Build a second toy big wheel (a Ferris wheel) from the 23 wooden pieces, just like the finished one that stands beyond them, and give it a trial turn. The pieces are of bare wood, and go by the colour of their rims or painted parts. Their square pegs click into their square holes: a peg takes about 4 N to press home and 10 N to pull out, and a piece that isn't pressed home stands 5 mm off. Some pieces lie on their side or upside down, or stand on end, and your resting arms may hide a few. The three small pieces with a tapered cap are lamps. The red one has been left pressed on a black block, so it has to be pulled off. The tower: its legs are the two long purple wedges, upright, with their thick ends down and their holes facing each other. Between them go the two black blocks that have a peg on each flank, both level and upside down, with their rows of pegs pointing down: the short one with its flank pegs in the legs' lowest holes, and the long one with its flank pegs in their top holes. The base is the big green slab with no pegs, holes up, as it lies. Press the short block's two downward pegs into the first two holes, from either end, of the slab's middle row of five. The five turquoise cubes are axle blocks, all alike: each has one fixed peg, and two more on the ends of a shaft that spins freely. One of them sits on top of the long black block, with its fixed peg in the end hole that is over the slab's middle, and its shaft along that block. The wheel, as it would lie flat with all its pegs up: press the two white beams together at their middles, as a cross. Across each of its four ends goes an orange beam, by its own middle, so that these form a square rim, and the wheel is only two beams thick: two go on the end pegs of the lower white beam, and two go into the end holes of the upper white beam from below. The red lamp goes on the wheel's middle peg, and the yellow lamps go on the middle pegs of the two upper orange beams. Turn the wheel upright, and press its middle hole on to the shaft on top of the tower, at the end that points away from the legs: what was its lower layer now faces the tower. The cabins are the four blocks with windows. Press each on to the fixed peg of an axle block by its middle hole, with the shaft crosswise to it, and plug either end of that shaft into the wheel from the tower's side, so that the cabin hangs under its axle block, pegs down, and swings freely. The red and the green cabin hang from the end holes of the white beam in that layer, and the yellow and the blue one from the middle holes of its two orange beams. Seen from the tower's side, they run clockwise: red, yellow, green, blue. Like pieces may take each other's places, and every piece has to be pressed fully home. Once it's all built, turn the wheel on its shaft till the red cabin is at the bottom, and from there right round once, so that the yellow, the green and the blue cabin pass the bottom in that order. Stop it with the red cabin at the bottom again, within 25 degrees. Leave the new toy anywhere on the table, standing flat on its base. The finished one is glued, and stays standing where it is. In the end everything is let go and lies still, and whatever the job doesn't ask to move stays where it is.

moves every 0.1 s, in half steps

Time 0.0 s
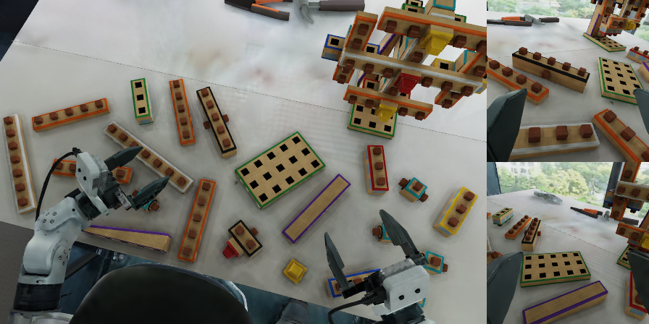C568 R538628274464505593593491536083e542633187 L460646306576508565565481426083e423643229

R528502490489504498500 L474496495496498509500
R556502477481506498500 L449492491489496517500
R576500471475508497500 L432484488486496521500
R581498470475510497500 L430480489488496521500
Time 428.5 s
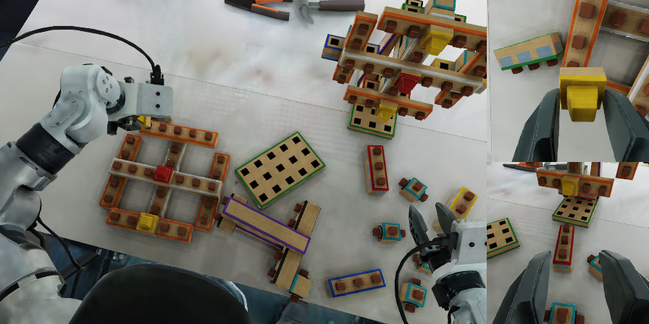C568 R570639284493531595600501507039e566589212 L452646327512596525501525403030e426605275

L496498501
hold
hold
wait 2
L498518500
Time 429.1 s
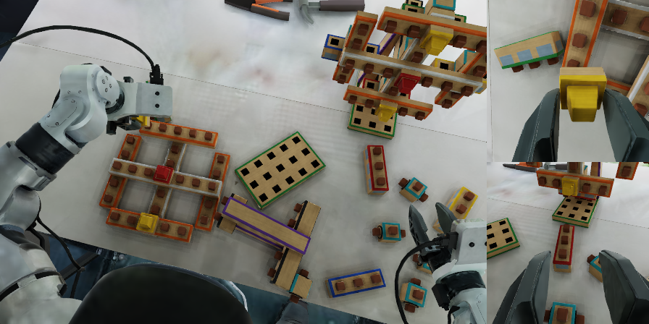C568 R570639284493531595600501507039e566589212 L452646327511596525501526403030e426605274

L498534500
L500540500
L506534501
L506526501
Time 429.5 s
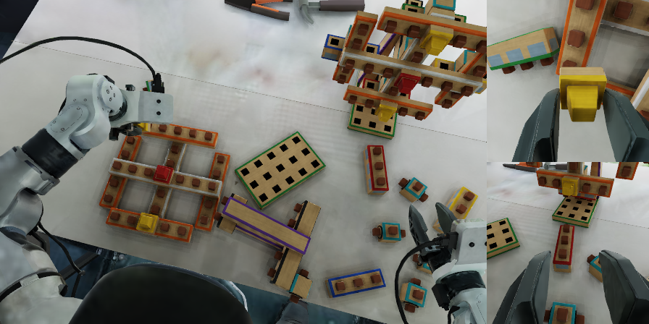C568 R570639284493531595600501507039e566589212 L451652327510596526501526403030e425608274

L506522501
L506520499
L508520498
L506520499
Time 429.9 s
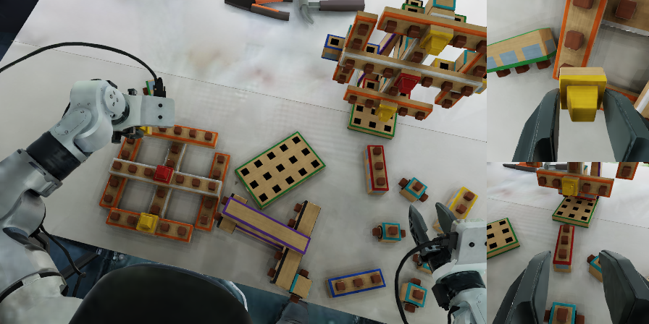C568 R570639284493531595600501507039e566589212 L451655327510596526501526403030e425609274

L506520499
L506516499
L508510498
L508506498
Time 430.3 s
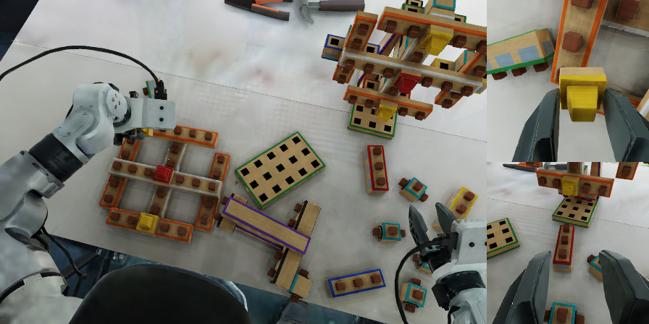C568 R570639284493531595600501507039e566589212 L451657327510596526501526404030e426610274

L505506497
L505506497
L505504497
L504502499
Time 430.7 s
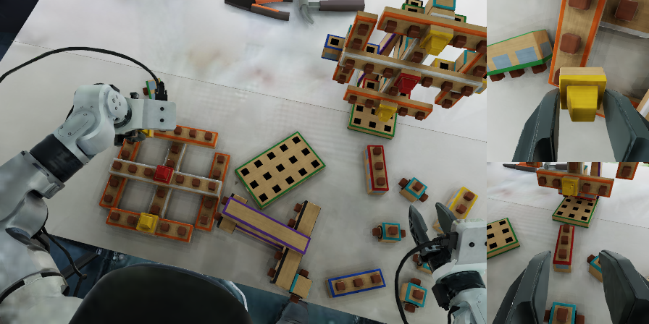C568 R570639284493531595600501507039e566589212 L451657327510596526501526403030e426610274

hold
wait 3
L523496501500510500490
L540494503500516500490
L535494502498514500490
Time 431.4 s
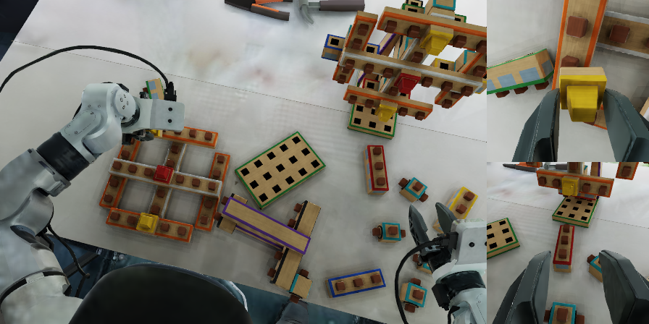C568 R570639284493531595600501507039e566589212 L456657327514596525496526403030e427610275

L525496503498512502490
L523496503500510502490
L525496503500512502490
L521494502501510504490
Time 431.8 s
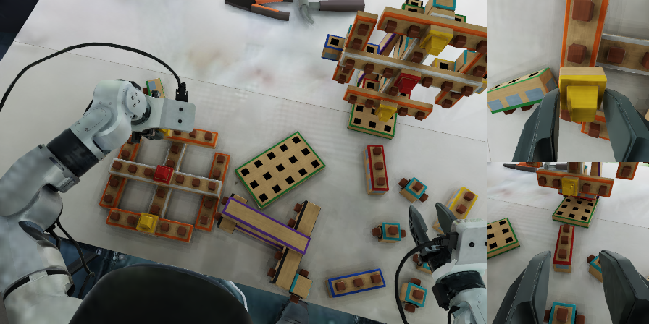C568 R570639284493531595600501507039e566589212 L461656327516596523490525404030e430611277

L515496501501508504490
L513498501500506502490
L513502501500506502490
L515502503500506502490
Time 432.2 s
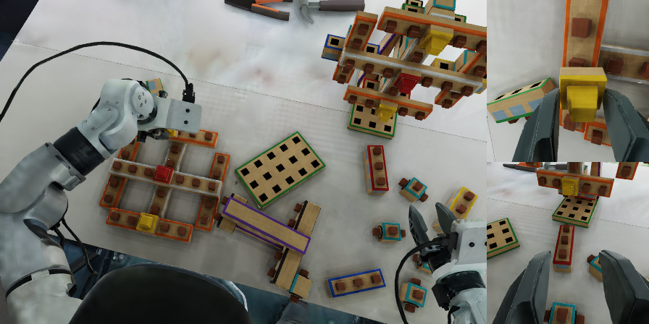C568 R570639284493531595600501507039e566589212 L464657327516596522486525404030e431611278

L511502504501506504490
L507500503
hold
hold
